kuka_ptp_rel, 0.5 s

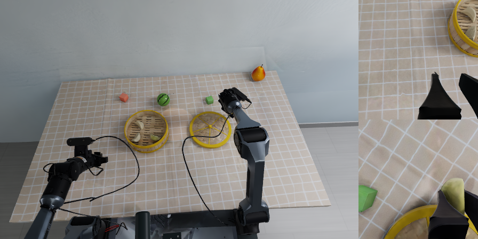R joints 4 128 -100 -22 56 68, 495 -336 53, 22 -30 -93, -81 -59 0, 28. L joints 0 54 -36 -1 41 1, 248 292 167, 56 -2 -83, -2 -100 0, 34. Camera -89 -42 933, 54 -2 -84, -6 -100 -2

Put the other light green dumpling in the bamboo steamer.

R: PTP_REL {A1 6.38, A2 -3.34, A3 1.71, A4 0.47, A5 -0.40, A6 -3.52}
R: GRIP(0.0)
L: GRIP(34.5)
